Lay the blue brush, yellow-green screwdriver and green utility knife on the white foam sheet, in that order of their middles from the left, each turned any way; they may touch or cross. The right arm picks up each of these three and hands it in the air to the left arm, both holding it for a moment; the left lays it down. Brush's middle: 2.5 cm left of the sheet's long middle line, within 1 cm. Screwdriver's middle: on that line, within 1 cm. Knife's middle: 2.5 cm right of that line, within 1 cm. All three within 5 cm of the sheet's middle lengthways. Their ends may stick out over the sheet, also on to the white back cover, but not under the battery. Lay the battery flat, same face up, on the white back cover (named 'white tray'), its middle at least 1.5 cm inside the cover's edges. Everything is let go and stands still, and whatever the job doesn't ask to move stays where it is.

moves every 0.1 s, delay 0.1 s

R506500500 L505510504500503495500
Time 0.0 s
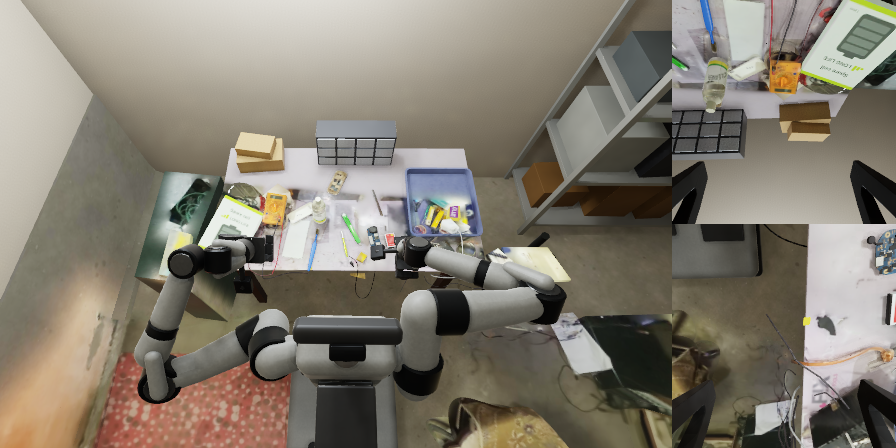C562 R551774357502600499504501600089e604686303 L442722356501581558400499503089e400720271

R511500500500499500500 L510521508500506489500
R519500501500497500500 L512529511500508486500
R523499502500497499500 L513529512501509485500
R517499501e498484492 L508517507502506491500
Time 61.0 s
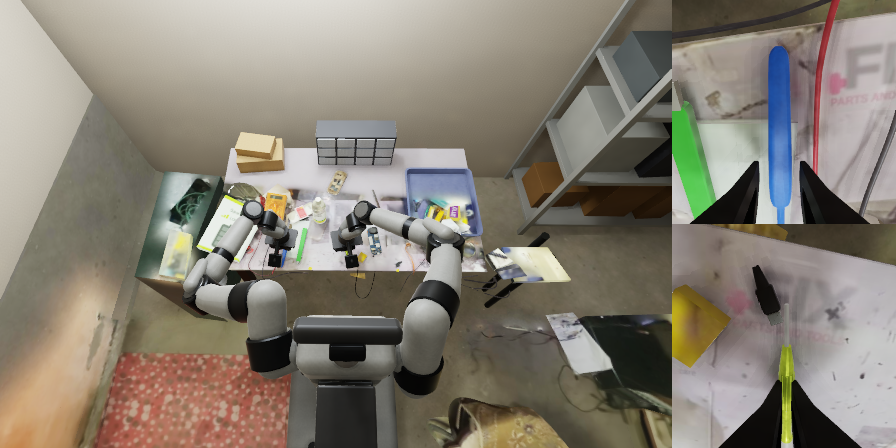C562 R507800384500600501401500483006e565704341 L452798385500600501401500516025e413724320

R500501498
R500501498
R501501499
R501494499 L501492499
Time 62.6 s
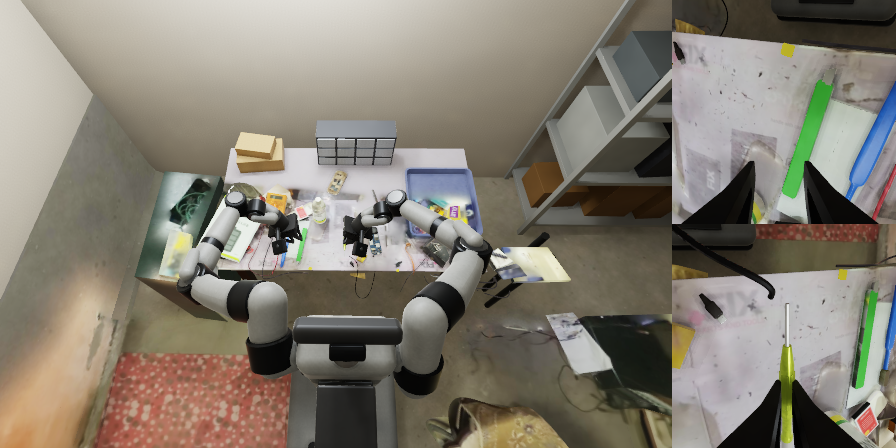C562 R505779381448584485414450513006e579700334 L468778384550585484413548488029e413714325

R501475498492508517500 L526482502493493482500
R500474499492508518500 L524484502492492482500
R501475498492509517500 L525483502492492482500
R500476498493509517500 L525483503492492482500
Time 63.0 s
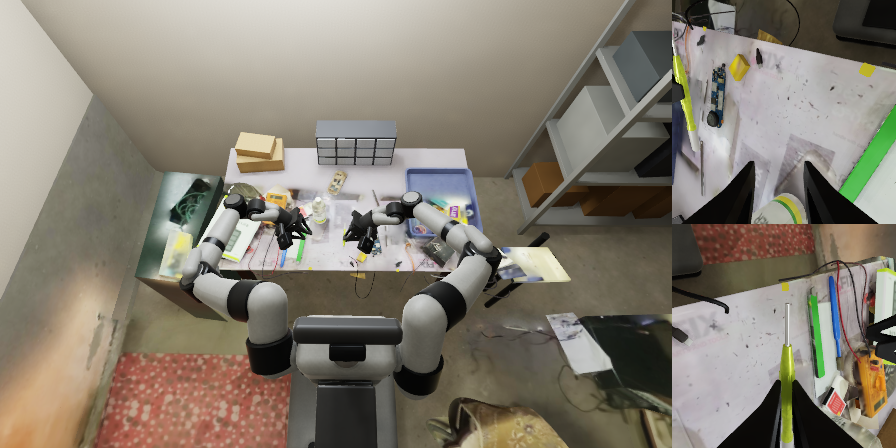C562 R504770380428567483431433529006e584701331 L477771385571568482430566473029e414715326

R500475498493508517500 L525483503492492482500
R501475499493508518500 L525485502492492482500
R500474499493508518500 L525485501492492482500e502517494
R500477498492508517500 L524485501492492482500e502519493
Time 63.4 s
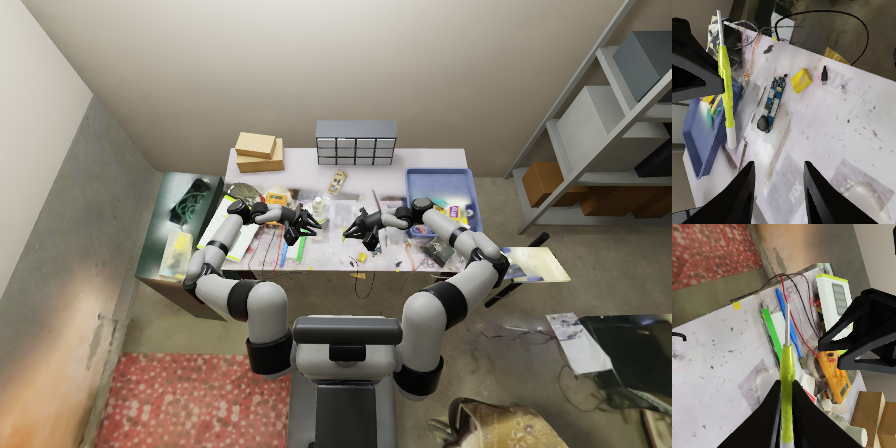C562 R504761379412546487454423543006e588703327 L486764386587547484451577458029e415719325

R500479498492508517500 L523485500492493482500
R501482499493508518500 L519486502492492482500
R501483499493508518500 L518486502492492481500
R501485499492509517500 L515489501492493481500
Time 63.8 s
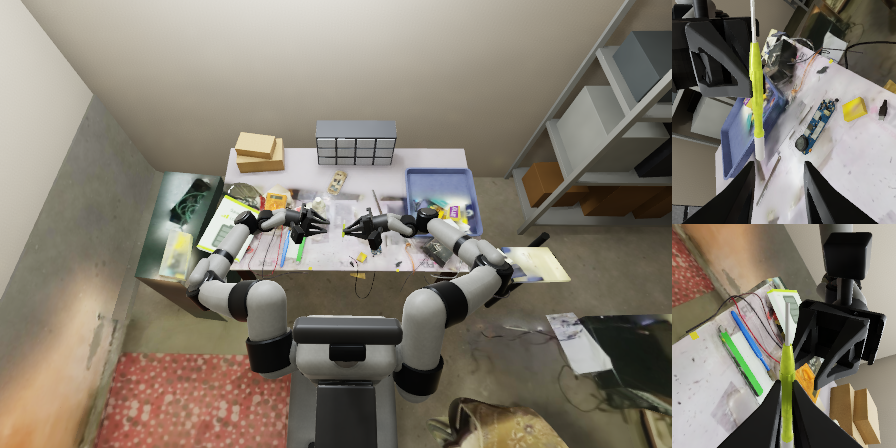C562 R504754379403522494479420556006e590707324 L494759387597523491476580446030e416725322

R501486499492508517500 L513491501491493482500
R502489500494506514500 L511492501493494486500
R501490500496505510500 L509494501495495489500e504516492
R501491501499503506500 L506495500498498494500e503511495
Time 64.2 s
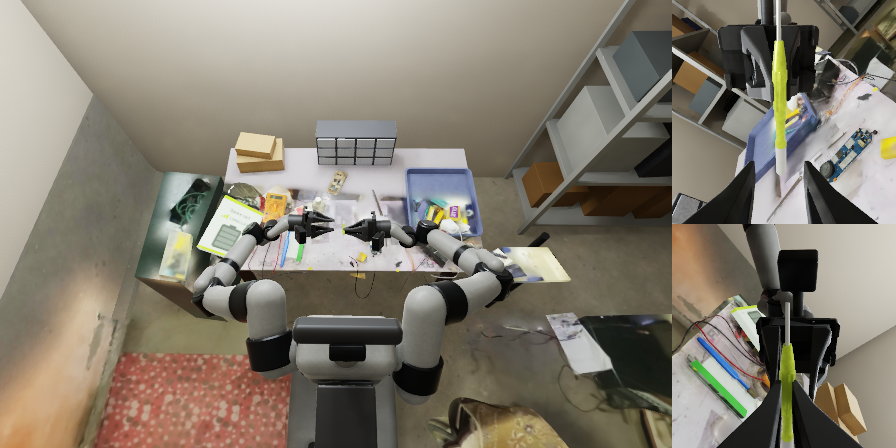C562 R504751378400502501499423564006e592711322 L498756386600503497496578437030e417730320

R501493502 L503497501499499497500
R502496502 L501499501
R501496501 L501498501
R501496501 L501497502
R501496502 L501497501
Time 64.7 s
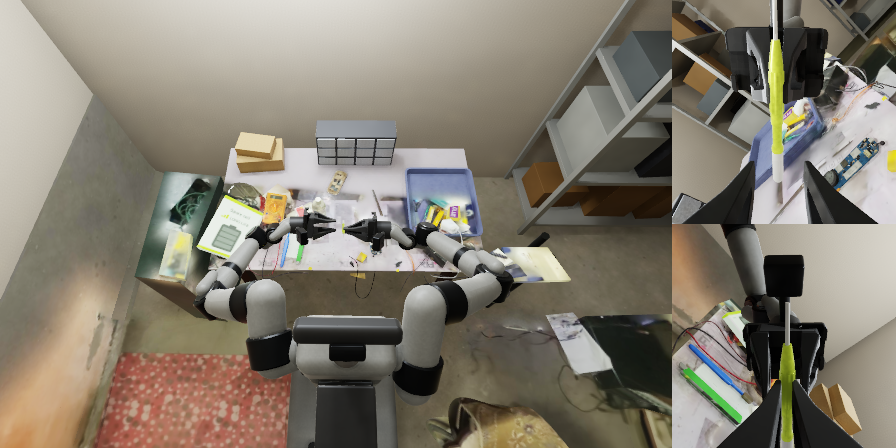C562 R504750378400500503501424564006e592712322 L498756386600501498498577436030e418732319

R501497501 L501498501
R501498500
hold
hold
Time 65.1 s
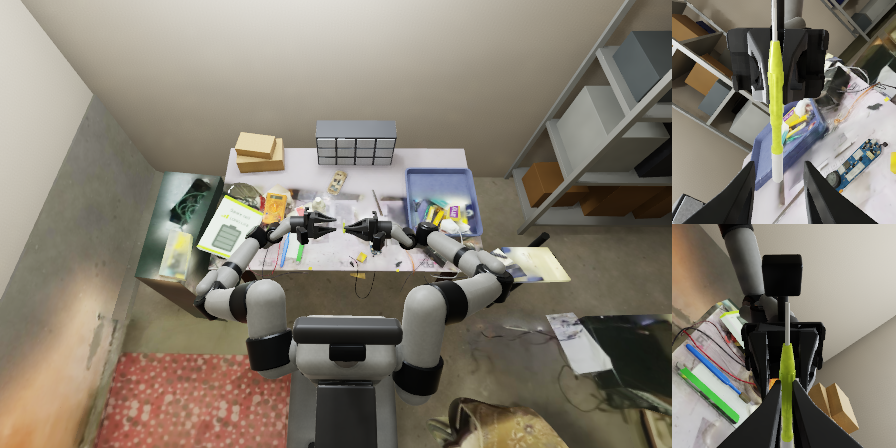C562 R504749379400500503502423564006e592712322 L498756387600500498499577436030e418732319

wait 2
L506499501
L512499501
L515499500
L513500499
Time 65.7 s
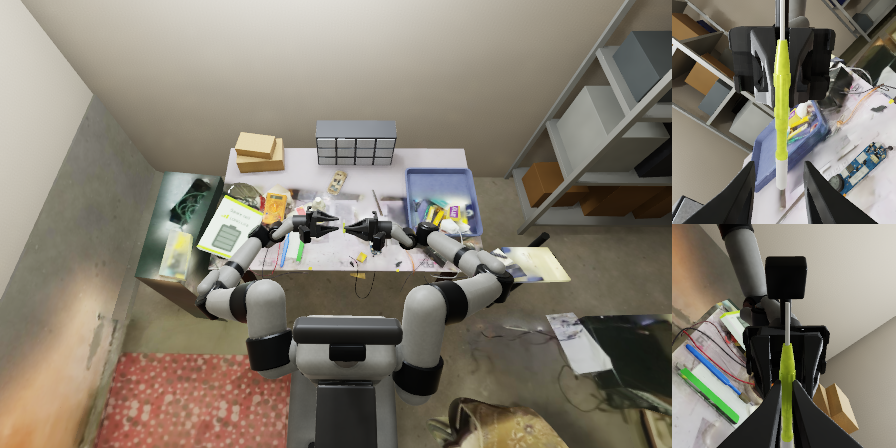C562 R504749378400500503502423564006e592712321 L502755387600500498499577436030e419733319

L511502499
L510502498
L509502498
L508502498
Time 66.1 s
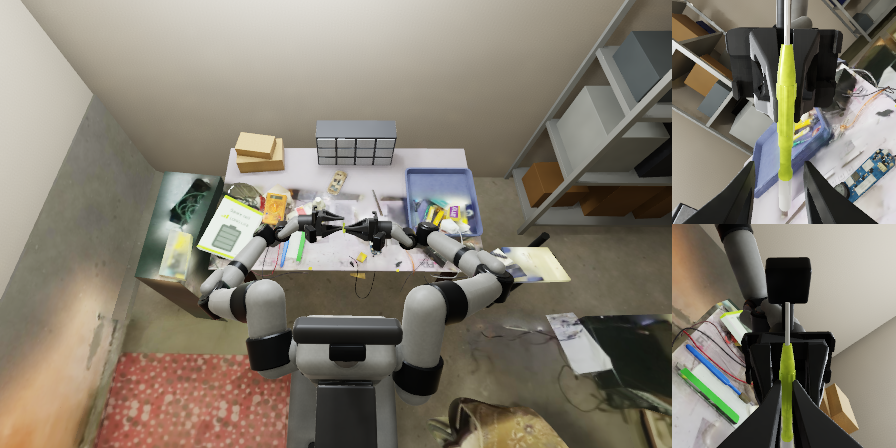C562 R504749378400500503502423564006e592712321 L505755387600500499499577436030e420734320

L505502498
L503502498
L501502498500500500475
L501502498500500500475
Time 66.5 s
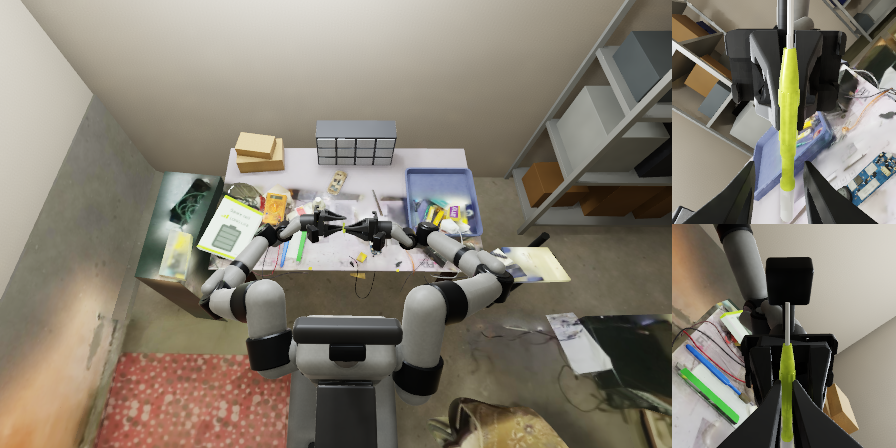C562 R504749378400500503502423564006e592712321 L506754387600500499499577436018e420735320

L501503498500500501487
R499502499499500499505
hold
R498501499
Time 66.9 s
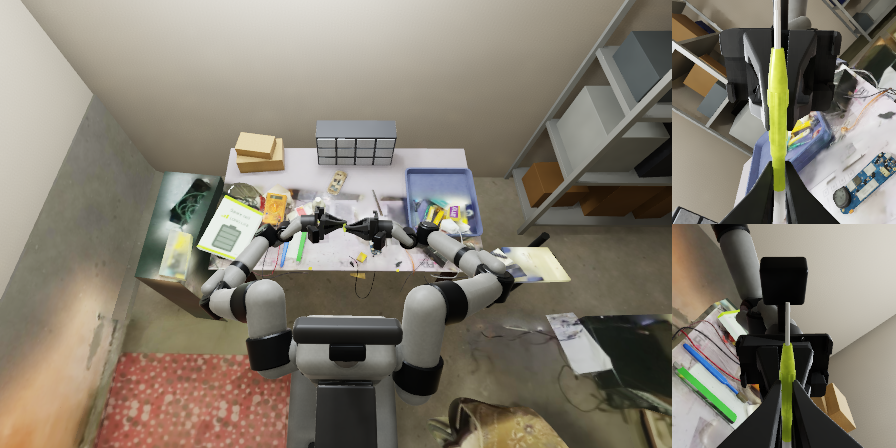C562 R504749379400499503503423564006e592711321 L507755387600500499499577436006e420735320

R498501499
hold
hold
hold
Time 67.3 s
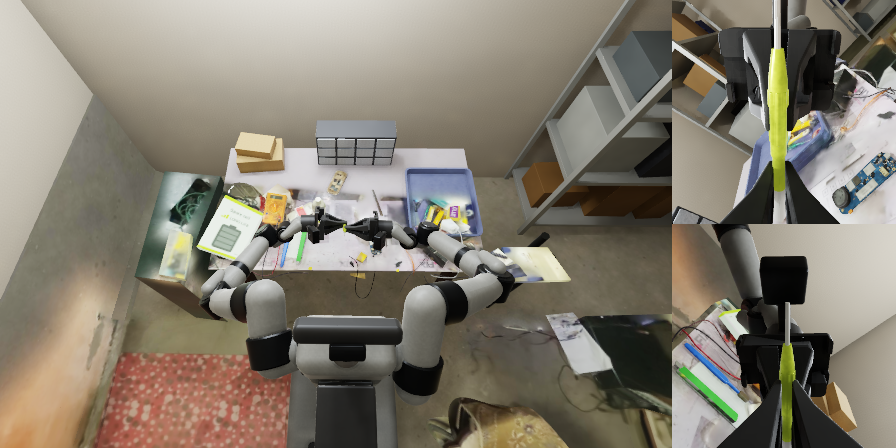C562 R504749379400500503502423564006e592711321 L507755387600500499499577436006e420735320

hold
hold
R501500500500500500514
R501500500500500500513
R509500501500500500509 L491500500
